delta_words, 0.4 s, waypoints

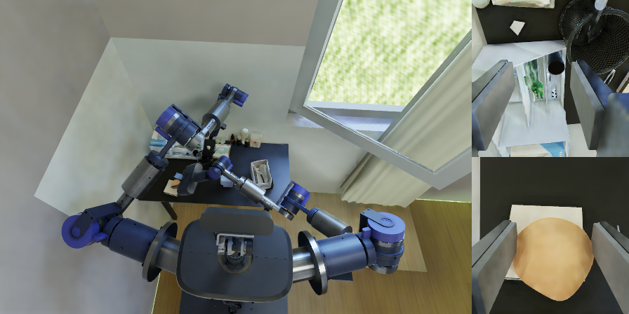R -302 1224 559, -70 70 17, 24 0 97, 46. L -120 1103 776, -26 96 -4, -10 -7 -99, 36. Camera 1301, 0 86 50, 100 0 0

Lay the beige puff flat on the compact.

R left 25 down 24 tipaway 0 close 6 L right 14 down 32 away 17 cw 20 tipleft 1 close 1
